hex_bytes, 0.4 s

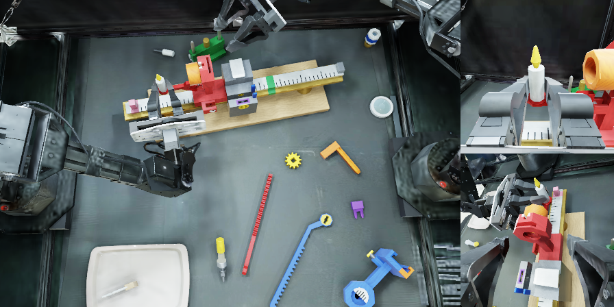R -12 649 422, -76 42 -49, -34 39 86, 65. L -145 719 352, -21 9 97, 98 1 21, 14. Camera 885, 0 96 27, 100 0 0

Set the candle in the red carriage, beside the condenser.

8008008008008008000007FC86C80E7ED822835FFF
